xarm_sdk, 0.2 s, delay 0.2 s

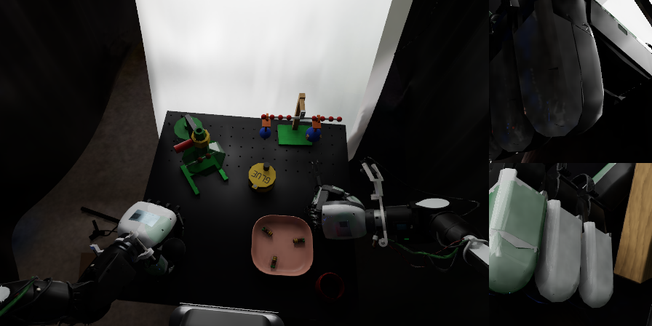R 484 -191 13, 47 15 -87, 31 -95 1, 16, tips 39 93 69, 39 51 73, 24 75 5, 40 72 -8, 55 71 -20. L 329 144 27, -7 -50 -86, 99 -16 1, 48, tips 17 -108 82, 17 -35 85, 14 -73 18, 31 -74 7, 48 -74 -3. Camera 138 -16 740, 51 3 -86, 7 -100 1
right.set_servo_cartesian([483.9, -190.5, 12.8, 179.6, -29.8, 18.5])
right.set_gripper_position(144)
right.move_thumb(38.6, 92.7, 68.7)
right.move_index(39.4, 50.8, 72.9)
right.move_middle(24.1, 74.7, 5.4)
right.move_ring(39.9, 72.2, -7.8)
right.move_little(55.2, 70.5, -19.6)
left.set_servo_cartesian([329.2, 144.5, 26.5, 179.1, 30.3, 80.3])
left.set_gripper_position(429)
left.move_thumb(16.9, -108.4, 82.1)
left.move_index(16.7, -34.5, 84.8)
left.move_middle(14.3, -73.2, 17.7)
left.move_ring(30.8, -73.5, 7.3)
left.move_little(47.8, -73.7, -2.9)

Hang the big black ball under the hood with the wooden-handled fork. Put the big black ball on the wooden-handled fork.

right.set_servo_cartesian([450.3, -166.8, 48.8, 178.6, -24.9, 24.6])
right.set_gripper_position(0)
left.set_servo_cartesian([331.0, 135.7, 38.7, 171.1, 25.2, 71.0])
left.set_gripper_position(0)
left.move_thumb(16.8, -108.4, 82.1)
